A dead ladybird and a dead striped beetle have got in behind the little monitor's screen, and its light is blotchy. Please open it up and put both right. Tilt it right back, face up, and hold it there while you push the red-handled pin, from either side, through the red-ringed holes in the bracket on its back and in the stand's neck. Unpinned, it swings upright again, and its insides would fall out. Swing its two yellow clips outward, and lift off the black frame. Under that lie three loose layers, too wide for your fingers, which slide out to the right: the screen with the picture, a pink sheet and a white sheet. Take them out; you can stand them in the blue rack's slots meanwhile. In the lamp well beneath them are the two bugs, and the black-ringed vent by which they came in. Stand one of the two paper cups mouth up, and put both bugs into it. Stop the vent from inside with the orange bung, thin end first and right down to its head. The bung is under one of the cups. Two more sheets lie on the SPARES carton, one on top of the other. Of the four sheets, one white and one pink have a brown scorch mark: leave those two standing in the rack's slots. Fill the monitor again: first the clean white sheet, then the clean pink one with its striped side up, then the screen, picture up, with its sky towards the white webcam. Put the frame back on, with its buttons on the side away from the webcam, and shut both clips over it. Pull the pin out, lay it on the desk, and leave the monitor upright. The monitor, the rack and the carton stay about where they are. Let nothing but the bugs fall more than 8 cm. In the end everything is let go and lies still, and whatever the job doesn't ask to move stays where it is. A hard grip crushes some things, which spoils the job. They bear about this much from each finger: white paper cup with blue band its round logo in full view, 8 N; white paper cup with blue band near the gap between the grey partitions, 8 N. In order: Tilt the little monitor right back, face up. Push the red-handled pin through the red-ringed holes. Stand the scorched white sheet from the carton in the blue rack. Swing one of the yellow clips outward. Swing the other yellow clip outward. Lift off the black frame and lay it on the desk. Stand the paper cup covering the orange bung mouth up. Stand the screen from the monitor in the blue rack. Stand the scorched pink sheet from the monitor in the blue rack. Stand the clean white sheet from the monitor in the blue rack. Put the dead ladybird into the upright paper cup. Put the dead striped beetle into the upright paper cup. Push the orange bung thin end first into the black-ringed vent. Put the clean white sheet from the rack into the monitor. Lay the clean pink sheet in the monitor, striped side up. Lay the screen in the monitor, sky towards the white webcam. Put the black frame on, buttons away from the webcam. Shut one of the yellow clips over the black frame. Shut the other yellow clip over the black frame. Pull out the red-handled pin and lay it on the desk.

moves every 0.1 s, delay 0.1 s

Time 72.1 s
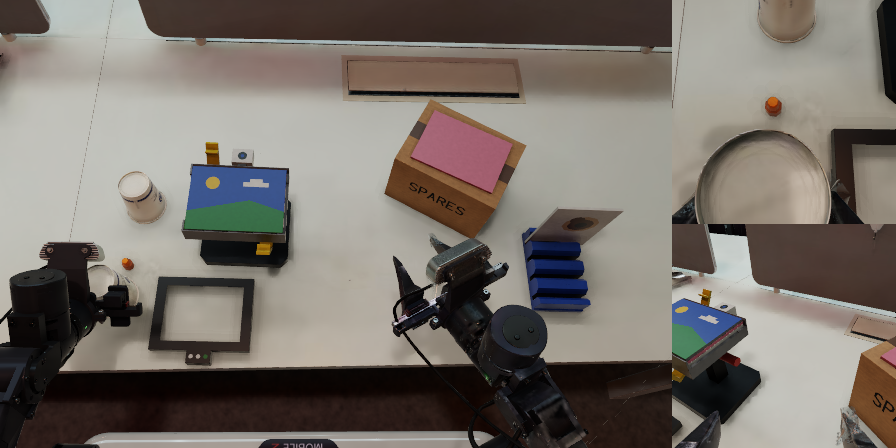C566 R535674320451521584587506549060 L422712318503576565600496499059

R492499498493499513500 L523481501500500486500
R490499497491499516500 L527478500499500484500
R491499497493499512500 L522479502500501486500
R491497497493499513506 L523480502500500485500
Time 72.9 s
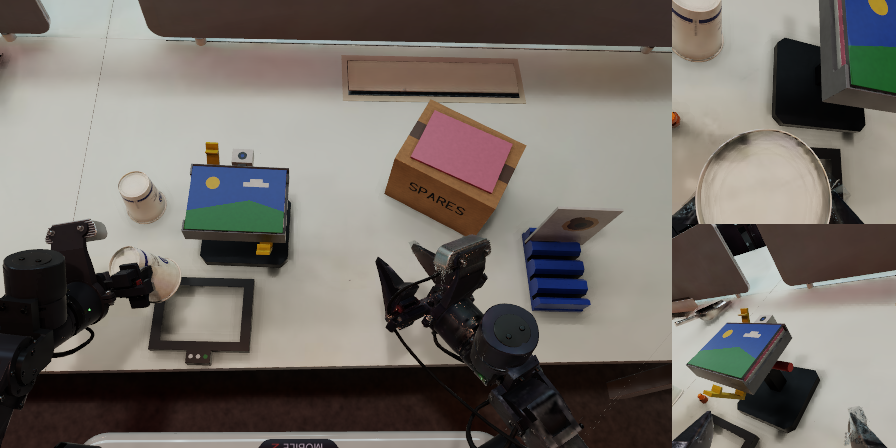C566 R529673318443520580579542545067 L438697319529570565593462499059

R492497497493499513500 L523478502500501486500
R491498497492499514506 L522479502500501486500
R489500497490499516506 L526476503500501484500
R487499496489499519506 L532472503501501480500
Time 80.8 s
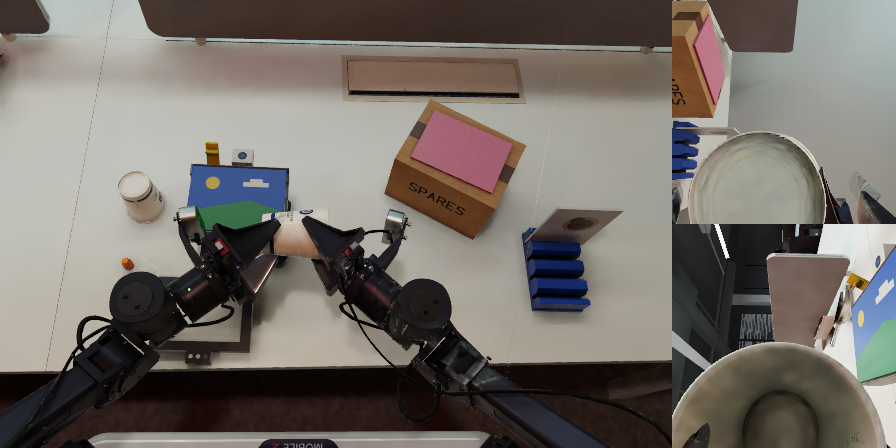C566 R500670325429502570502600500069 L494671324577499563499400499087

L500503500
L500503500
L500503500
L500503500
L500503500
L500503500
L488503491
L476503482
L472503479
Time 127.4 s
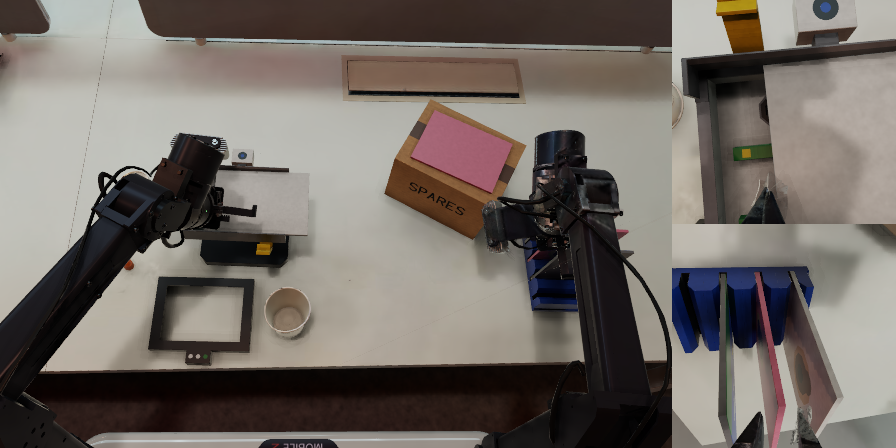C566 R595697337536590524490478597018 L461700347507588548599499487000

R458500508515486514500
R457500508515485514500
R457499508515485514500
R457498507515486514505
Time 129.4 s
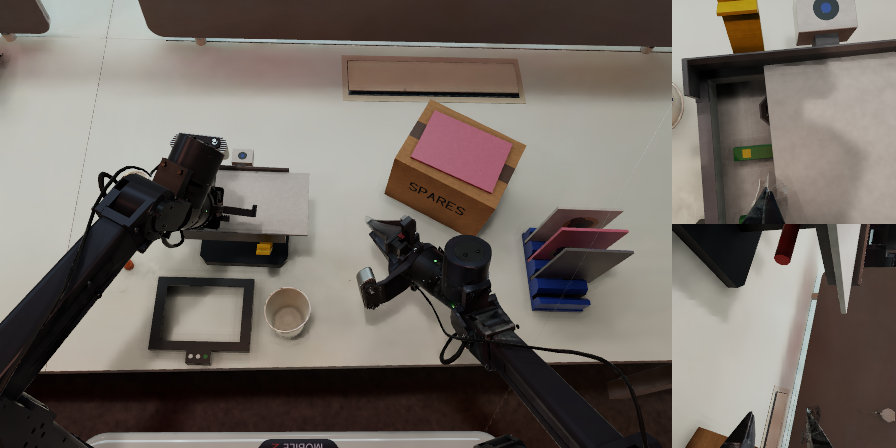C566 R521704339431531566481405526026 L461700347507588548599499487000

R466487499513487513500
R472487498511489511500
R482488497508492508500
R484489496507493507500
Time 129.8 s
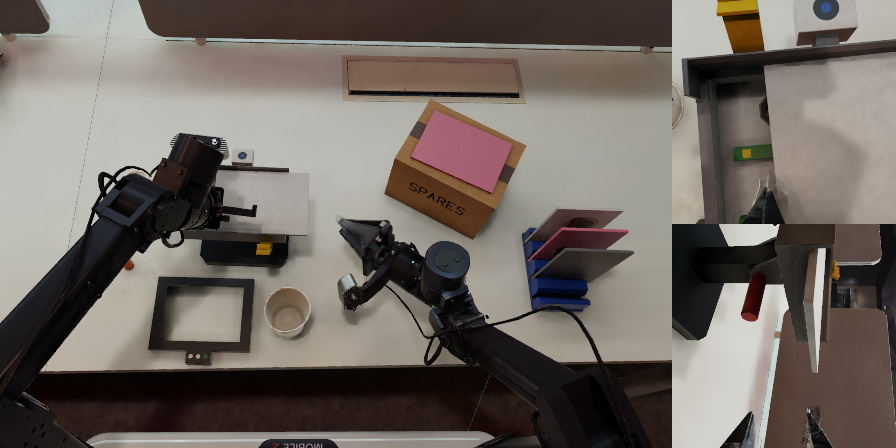C566 R512703340422517561489402514026 L461700347507588548599499487000

R484492497506493506500
R484493496505493506500
R487492496505494505500
R488490497506494505500
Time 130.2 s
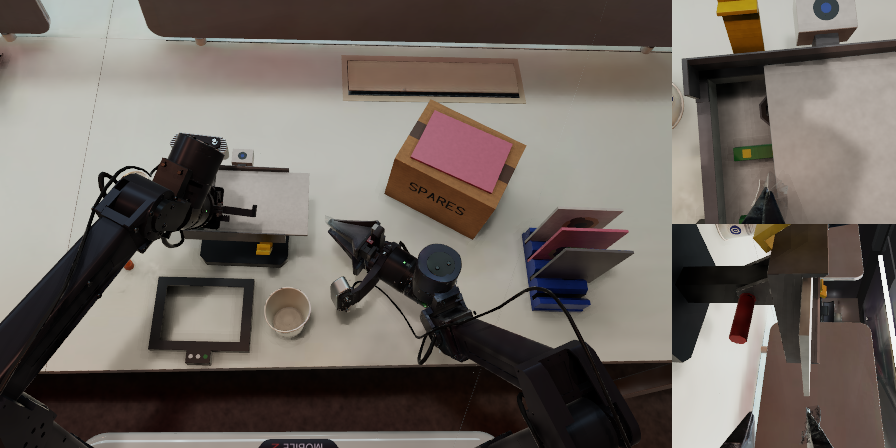C566 R508704339419511557493401509026 L461700347507588548599499487000

R488491497505494505500
R488491496505494505500
R488491496505495505500
R491492496504496504500
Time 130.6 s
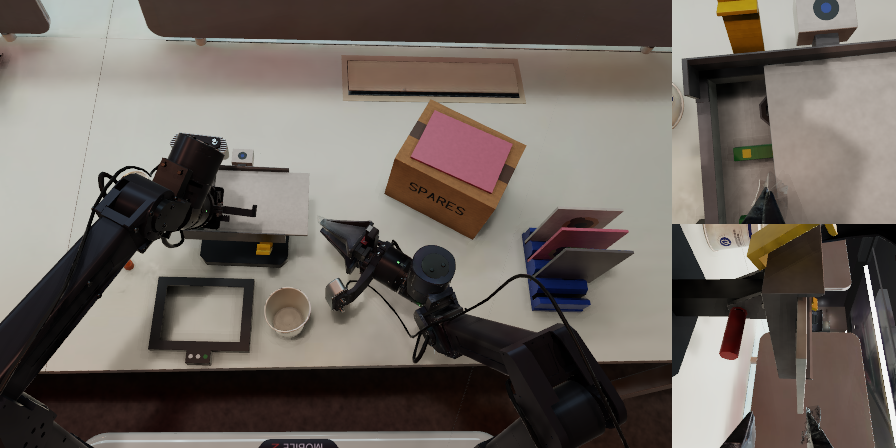C566 R505703339416505554497400505026 L461700347507588548599499487000

R494491497503496503500
R496492497502497502500
R497493497502497502500
R497494497501497502500
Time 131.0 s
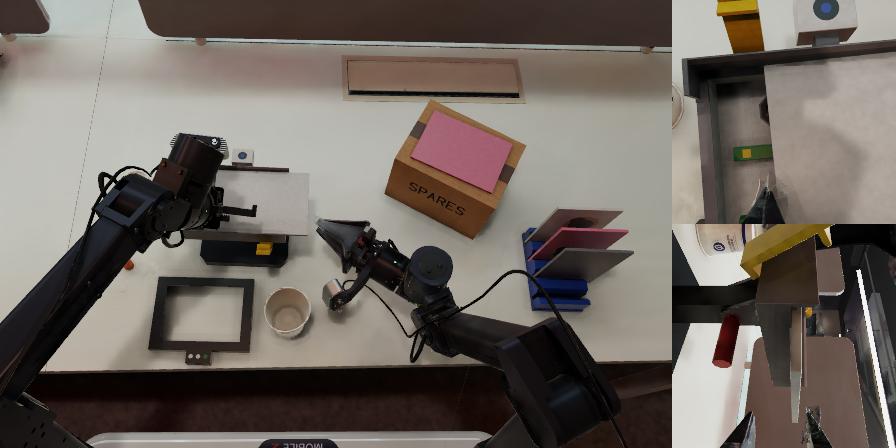C566 R504703339416504554498400504026 L461700347507588548599499487000

R497494496501497502500
R496494496501497502500
R496494496502497502500
R497494497502497502500
R497494497501497502500
R497494496501497502500
R497494496501497502500
R497494496501497502500
R488494503502498502500
R479493509502498502500
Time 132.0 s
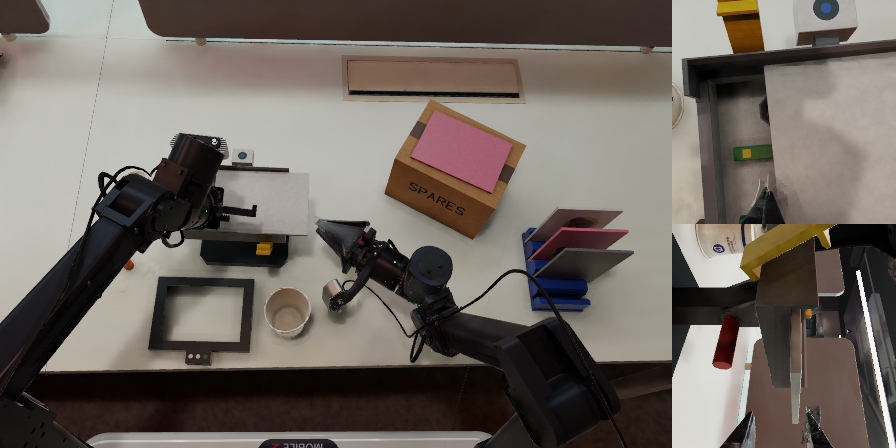C566 R503703340415503553498400504026 L461700347507588548599499487000

R476493511502498502500
R478494510
R487496505
R494496500
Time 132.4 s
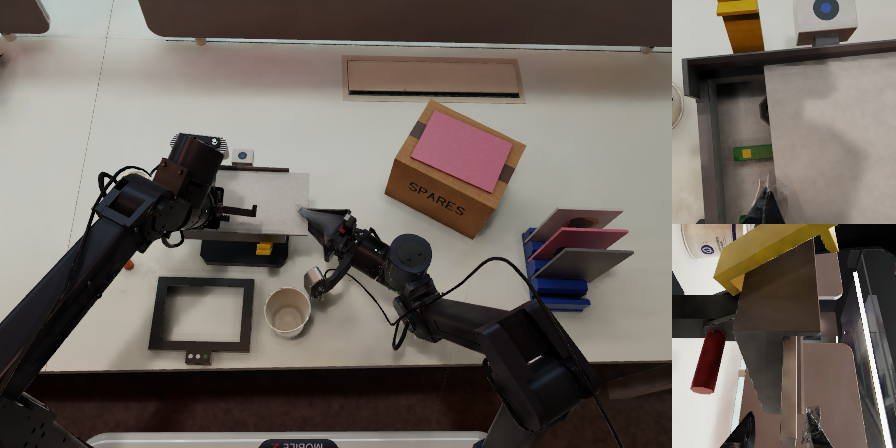C566 R496702344415503553499400503026 L461700347507588548599499487000

R497496498
R497495498
R497495498501498502474
R497495498501498502474
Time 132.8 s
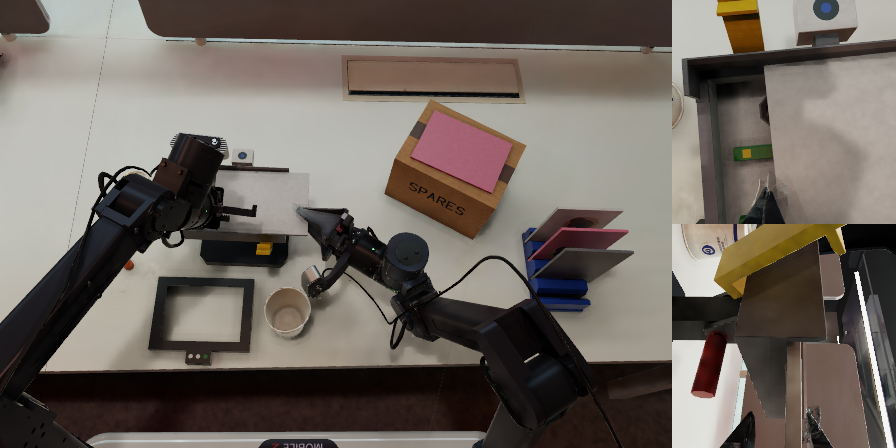C566 R496702344415503553499400503020 L461700347507588548599499487000

R497496498500498501487
R498500498499498500495
R498500498499498500496
R497500497499498500496
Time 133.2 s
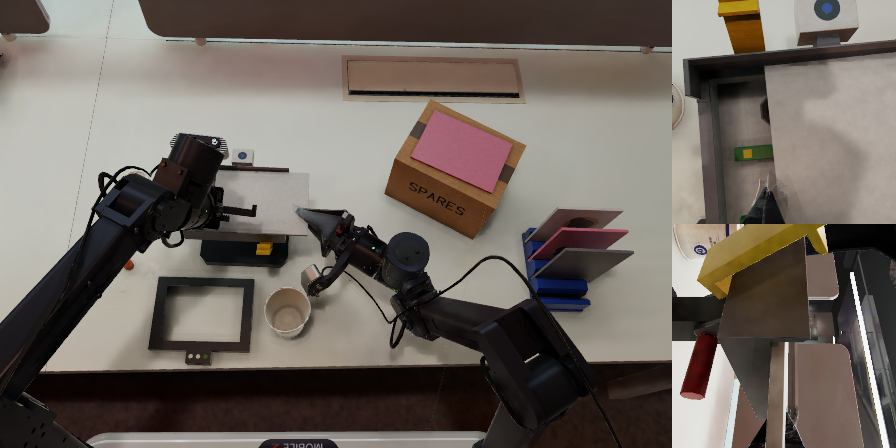C566 R495701344415501553500400502005 L461700347506588548599500487000

R497500497
R498500498
R498500498
R497500497
R497500497
R498500497
R506492497
R514483497
R522476494499499499495
R525471491499501499495
R519474491
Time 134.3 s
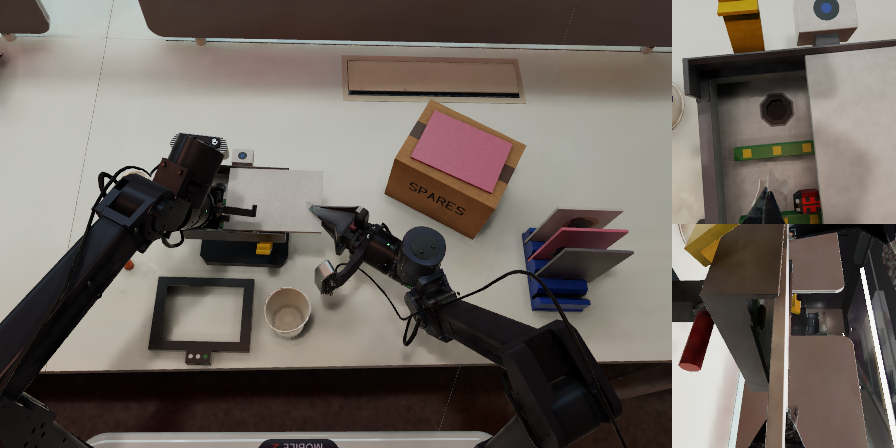C566 R502697344416505555497400506005 L461700347506588548599500487000

R518478487497503496495
R521478482493506493495
R516481485495505495495
R517483487494507495495
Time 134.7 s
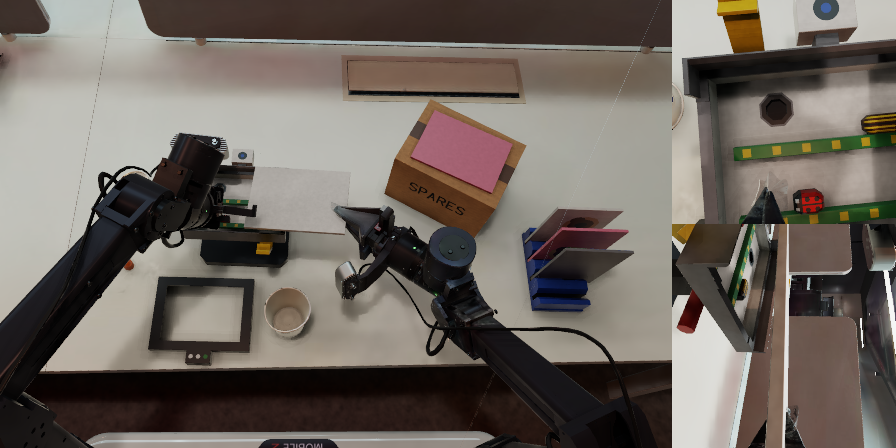C566 R512688339422515561491401513005 L461700347507588548599499487000

R521480485492509493496
R515478488496506495495
R514481489496505496496 L505487496500499500511
R517484487493506494495 L510473494500497500511
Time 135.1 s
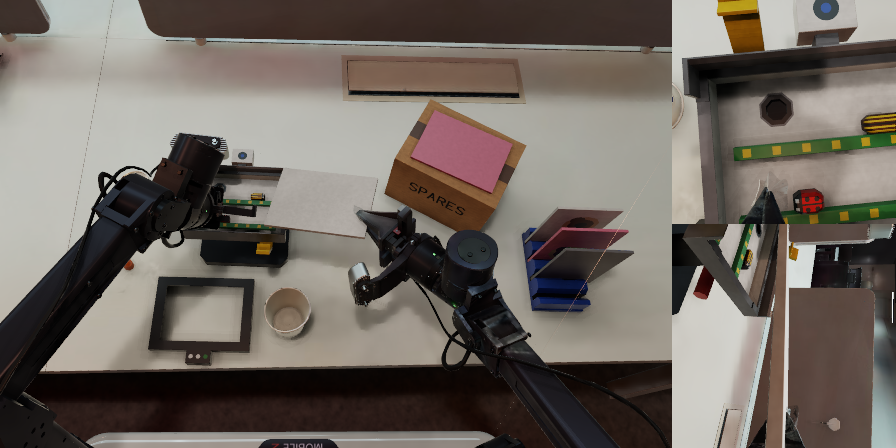C566 R520685335432529567483405525005 L462699347507588548599499487003

R514481489496505496495 L508476493500497501507
R514483489496505496496 L509482489498494502524
R517487488494506495495 L514483485497492503524
R515485489496506496496 L514483485498492502512
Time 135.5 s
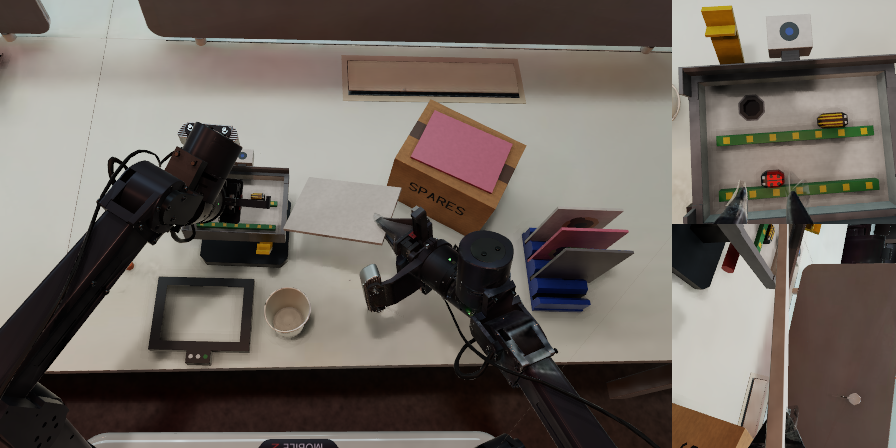C566 R527681331442542570477409535005 L469688344505588548600498492033

R518486488495507495495 L503492491499494502500
R523488486492509494495 L494500498500496503500
R527490485491511493495 L494502500500498503500
R529494485490512492496 L496502500
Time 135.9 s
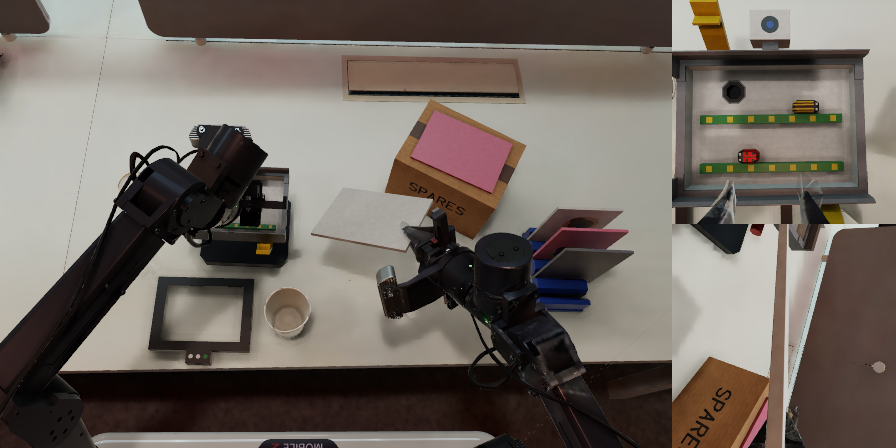C566 R535678327455553572474415546005 L471686342503588548600499496034

R530499485490512492495 L496501500
R530500486490512492495 L496501500
R528501487490512492496 L496501501
R527502488491512493496 L496500501
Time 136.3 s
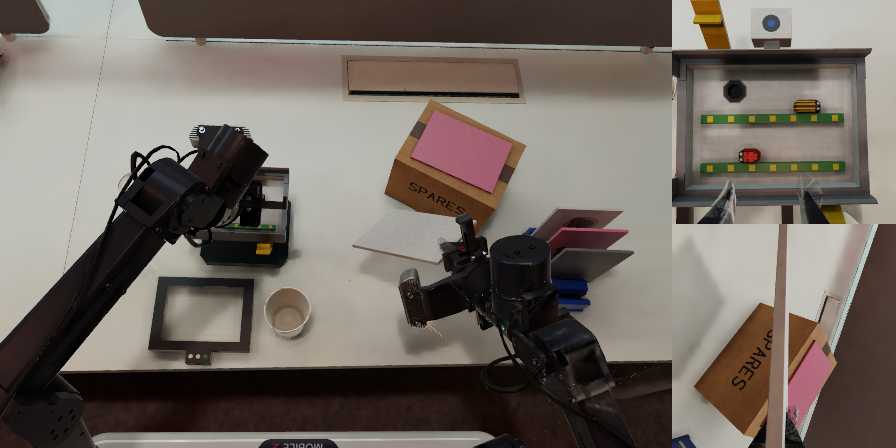C566 R548679321476568569471427562005 L471686342503588547600499496034

R527503488491512493495 L496500501
R528503488491512493495 L496500500
R529503488490513492495 L496501500
R531504487490514491495 L495501500
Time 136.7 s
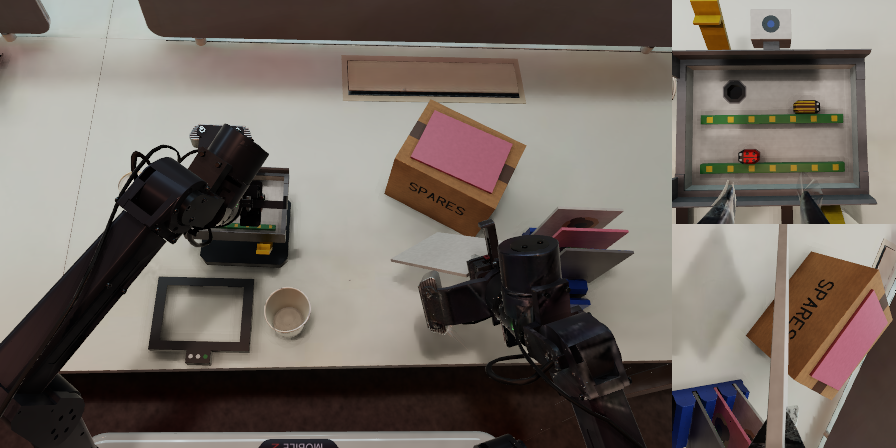C566 R562682315499580560474442577005 L471686342503588547600499496034

R532505488490514491495 L495501500
R533506490490514492495 L496500500
R533507492491513492495 L496500501
R533507493491512492495 L496500501
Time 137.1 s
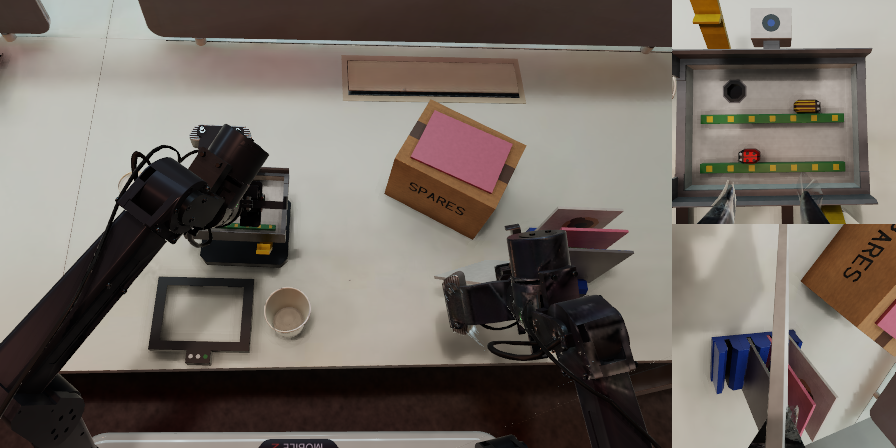C566 R575685311521587545482458589005 L471686342503588547600499496034

R533507495492511492495 L496500501
R532508497492511492495 L496500500
R533510499492511492495 L496500500
R535511499492510492495 L496500500
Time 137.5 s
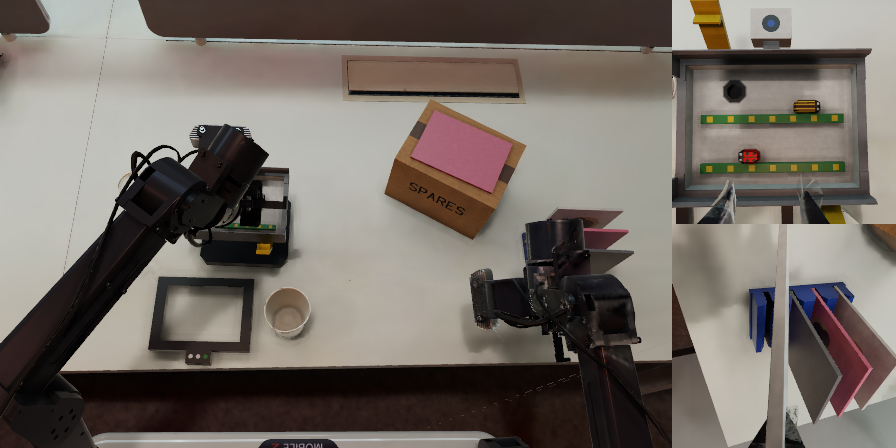C566 R589689309537588529493471596005 L471686342503588547600499496034

R524507500495507494495 L495500501
R523507504495506494495 L495500501
R527508506495507494495 L496500500
R521505505497505495495 L496500500
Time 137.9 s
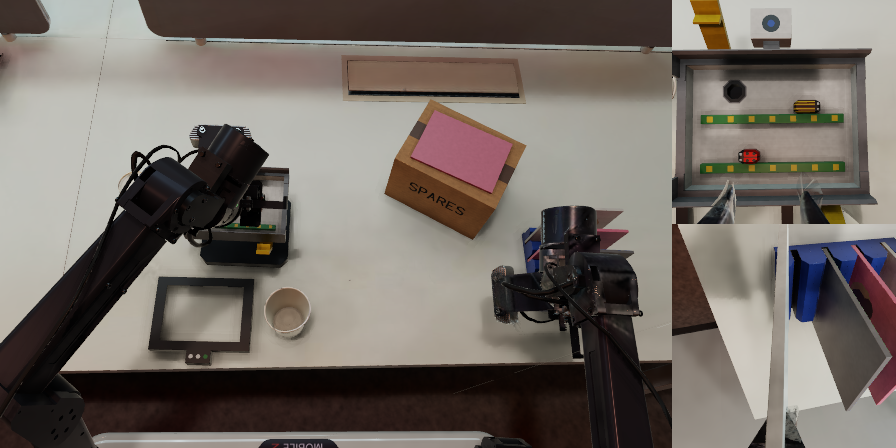C566 R600693309547587516501482598005 L471686342503588547600499496034

R516502510498502498495 L496500500
R515503514497501499495 L496500500
R515503515497501500495 L496500500
R509500511 L495500501
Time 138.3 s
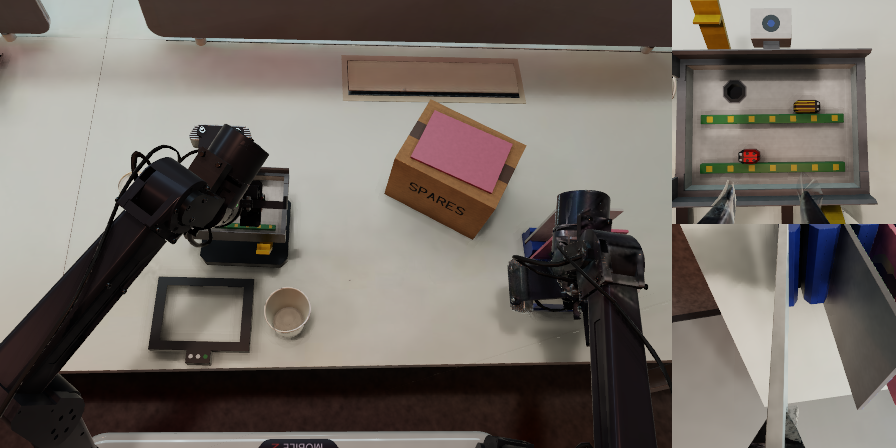C566 R606695312550586509504488599005 L471686342503588547600499496034

R507499510500499500495 L495500501
R506500510499499500495 L496500500
R506500510 L496500500
R505499509500500500495 L496500500
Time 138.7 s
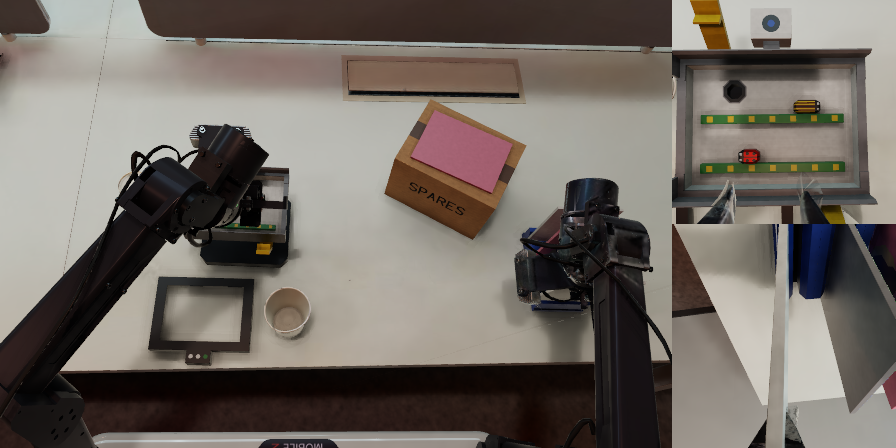C566 R608696315550586506503491600005 L471686342503588547600499496034

R505499509 L496500500
R505500508500500500495 L496500500
R506499508500500500495 L497500500
R504498507 L498500500
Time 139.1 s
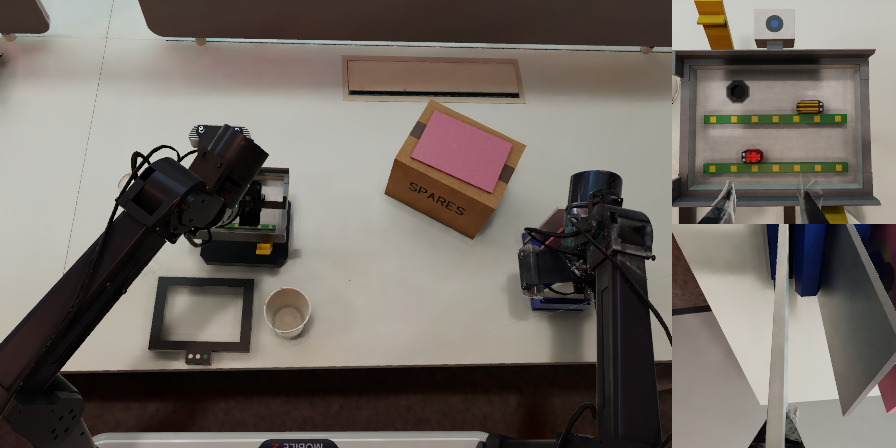C566 R610696317550586505504493600005 L471686342502588547600500496034

R502498505
R500498504
R500498503
R500498503
R500498503
R500498503
R500498503
R500498503
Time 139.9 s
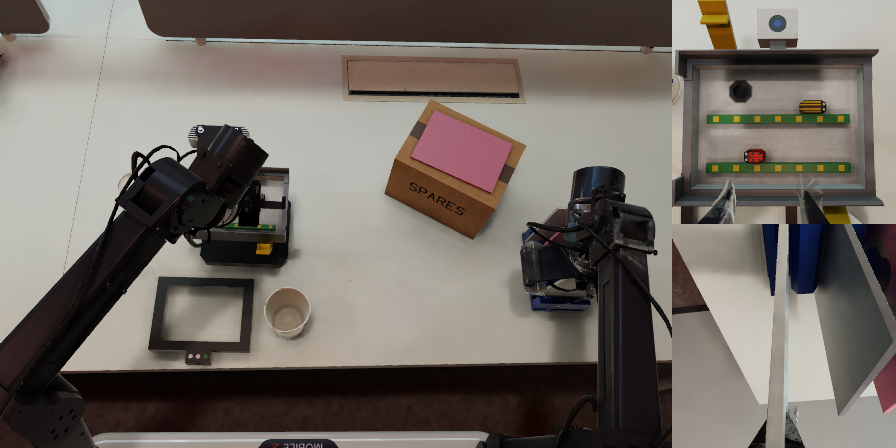C566 R611696318550586505503493600005 L470686342501588547600501497034

hold
hold
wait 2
R499504501 L494513503495500500500
R499506501500499501495 L490524505492500500500
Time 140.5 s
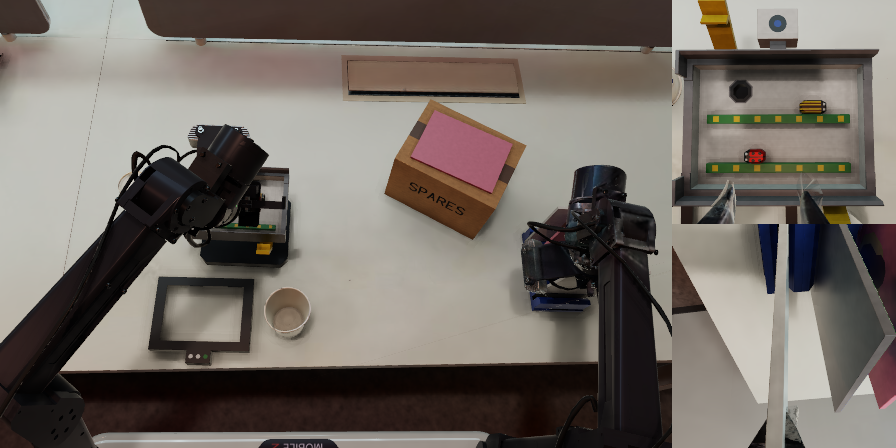C566 R611696318550586506503492600005 L470687342501588547600500497034

R499508501 L490529505490500500500
R499506500 L497520503493502499500
R500508501498500501495 L502508501497502498500
R500512503496500502495 L504502500
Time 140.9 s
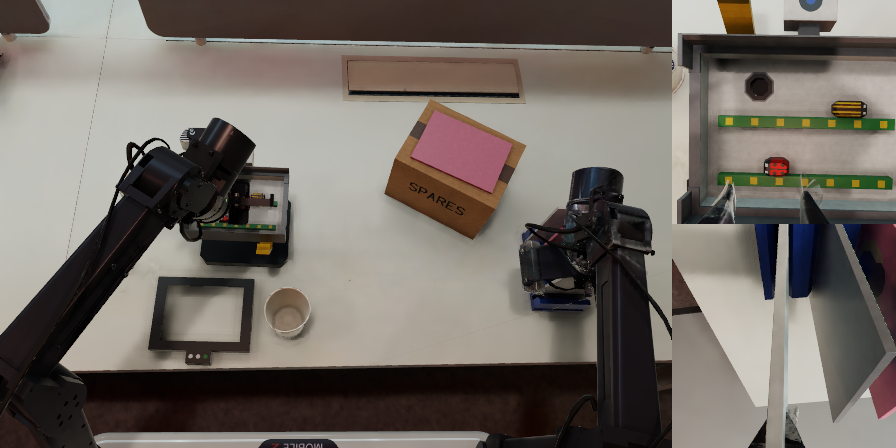C566 R611698319550586506503492600005 L466694343499592539600501499034

R500514504496500502495 L504501500
R500511504497500502495 L503501500
R500509504 L503501500
R500506502 L503501500
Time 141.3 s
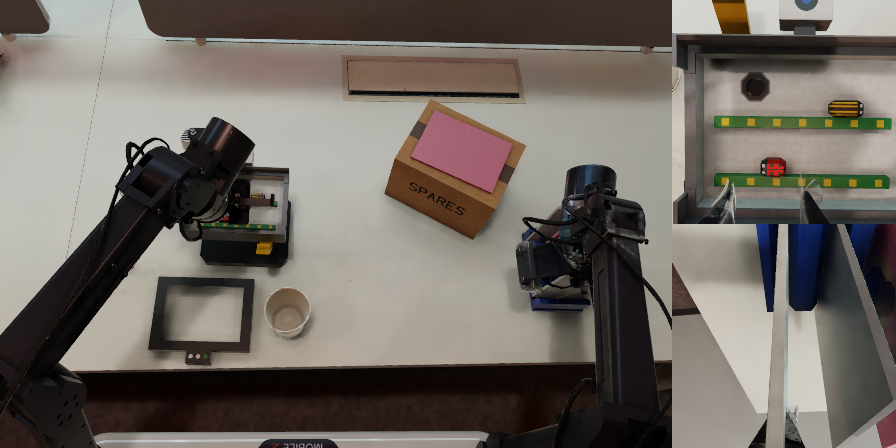C566 R611702320549587501503497600005 L466694343500592538600500498034

R500505503499500501496 L502501499
R500507504498500501496 L502501500
R499508504497500501496 L502501500
R499506503 L502501500
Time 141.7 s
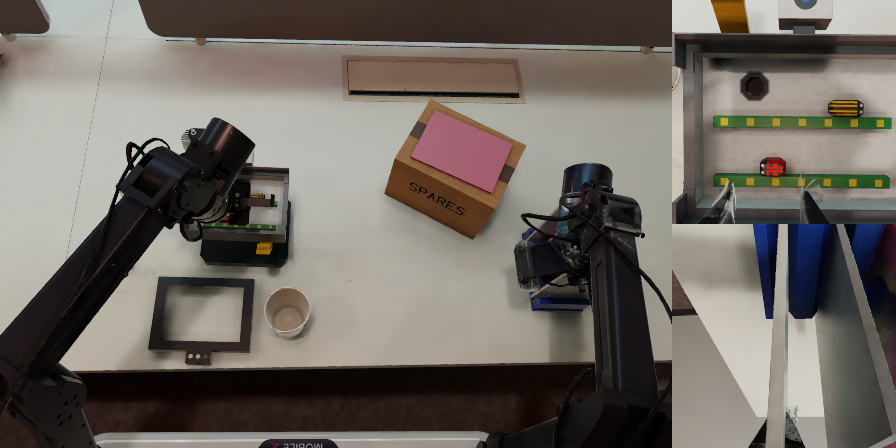C566 R612704321548587498503500600005 L466695343501592538600500498034

R499505502 L502501500
R499505501 L502500500
R499505501 L502500500
R499505502 L502500499
R499504502 L502500499
R499504501
R499504501
R499505501
R499505501
R499504501
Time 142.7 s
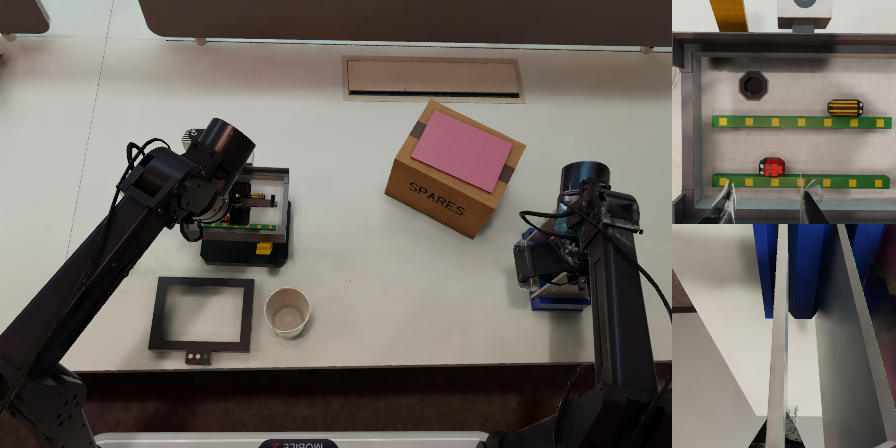C566 R612704321549587498502501600005 L466695343501592538600500498034

R499505502
R499505501
R499504501
R499504501500500502514 L500509500
R499505501500500502514 L500519500
R499504501500500502511 L501522499
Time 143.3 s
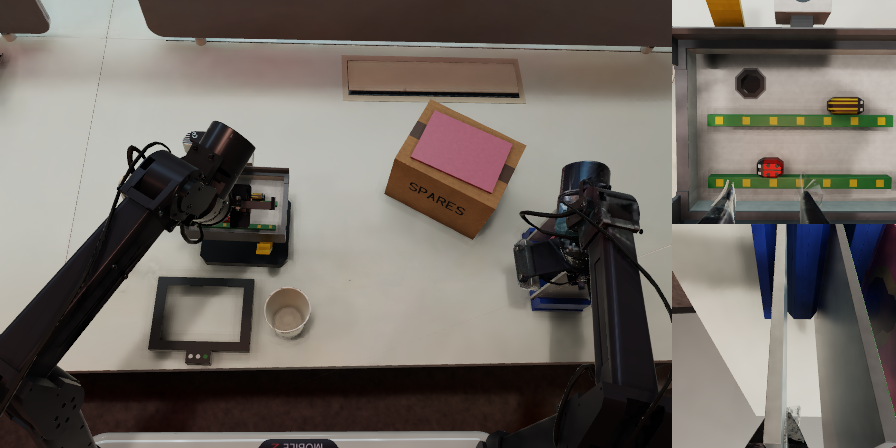C566 R612704321549587498503501600012 L466697343501593538600500497034

R498503499 L502520499
R492490498503500501500 L501509500
R486477498506500500500 L501502501
R481473503509503502500
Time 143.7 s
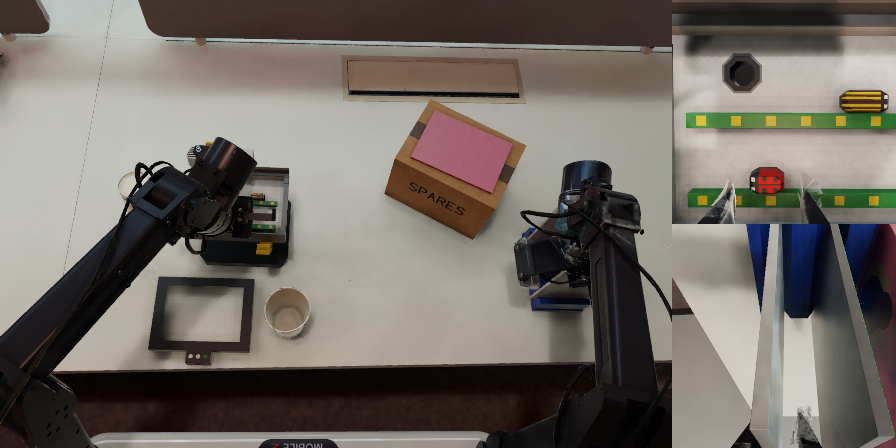C566 R610701322549587502502497600018 L466704342501593538600500497034

R481477506509505503500
R481490515509510508500 L500500500500500500494
R480497522509513511500 L500500500500500500494
R479502526509515513494 L500500500500500500488
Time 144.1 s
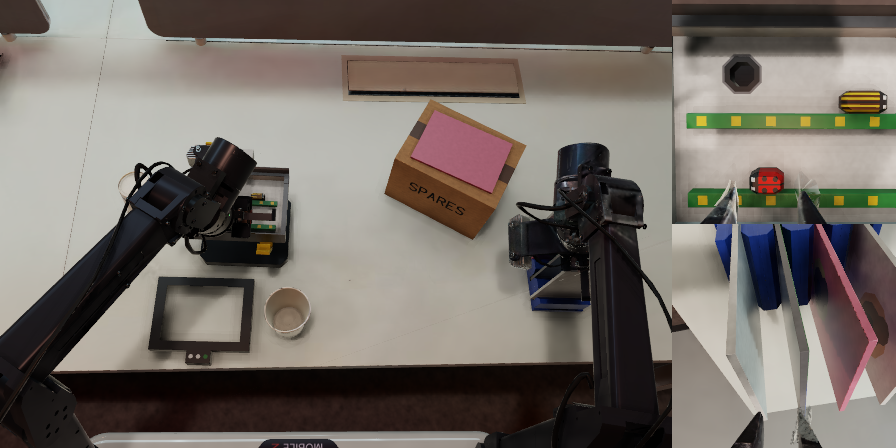C566 R604694329544589509513484598018 L466704342501592538600500497028

R479502526509515513494 L500500500500500500488
R479501527509516513494 L500500500500500500488
R479501527509516514500 L500499500500500500490
R478501526510515514500 L500500500500500500490
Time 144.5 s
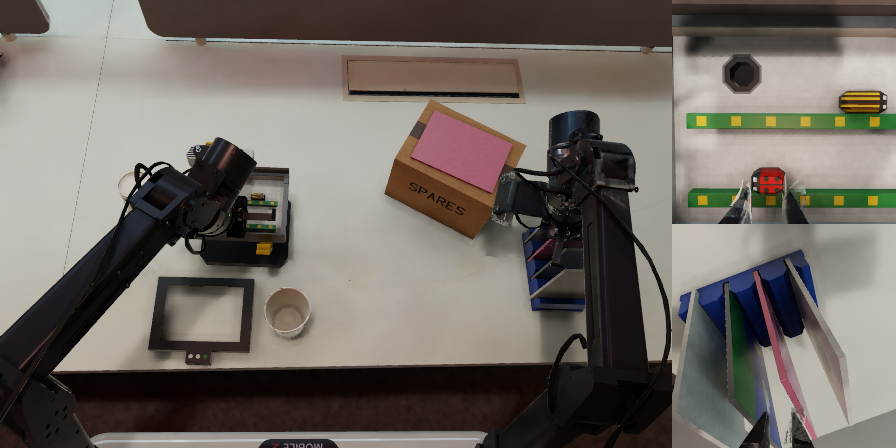C566 R598693339534593513531476592011 L466704342501592538600500497018

R479500526510515514500 L500500500500500500494
R479500527509515513500 L500500500500500500494
R479501528509516513500 L500500500500500500494
R478502527509516514495 L500486502500500500504
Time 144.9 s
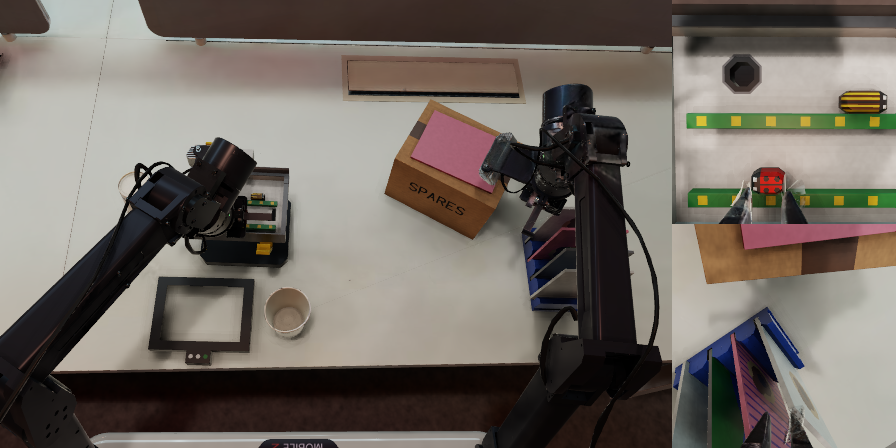C566 R590693352522595521553470579011 L466704342501592538600500497017

R478503528510516514495 L500473503
R480503527509515513495 L499472489
R481503527509513512500 L498481473
R485502520507510510500 L498487473
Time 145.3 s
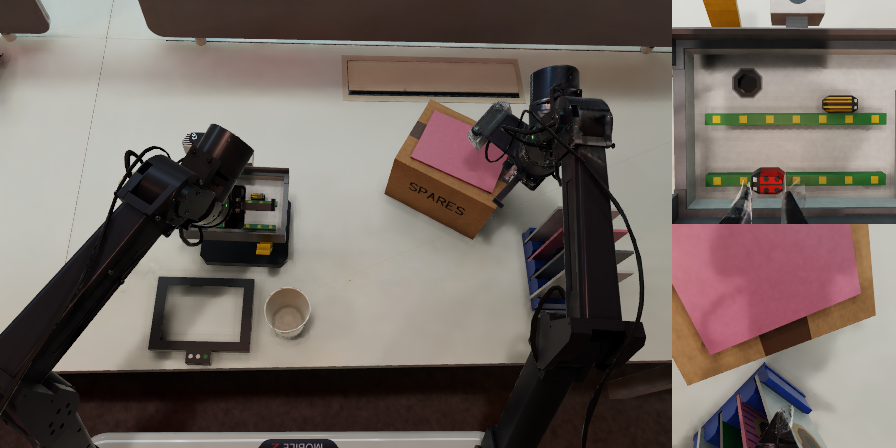C566 R583693363513595529571471564000 L467694339503592538600499496017

R485503520507510510500 L500494473500501502500
R484503523508512511500 L503503469501502502500
R485503520507509509500 L504504474
R486503518507508509500 L511508481503504500500
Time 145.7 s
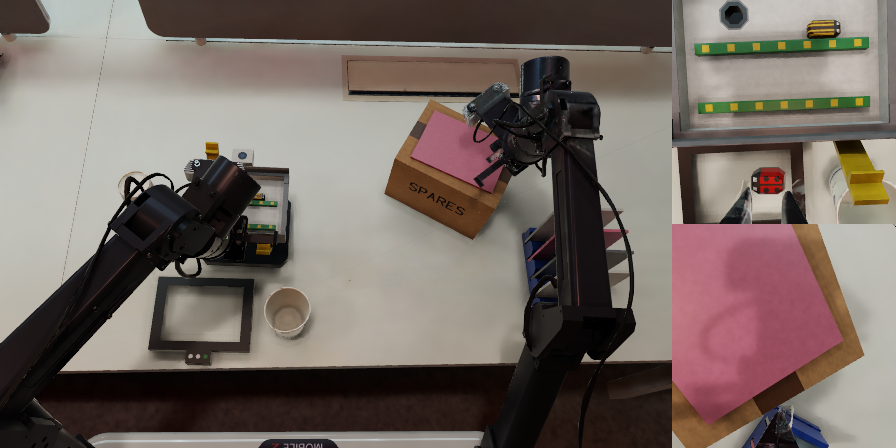C566 R579695370508593535581473552000 L470693327504593538600499491017

R487503518507509509500 L517515482504506500500
R486504520507509509500 L523518478503509500500
R488505515504506507500 L516511487503506499500
R488504515505506507500 L516511490504506500500
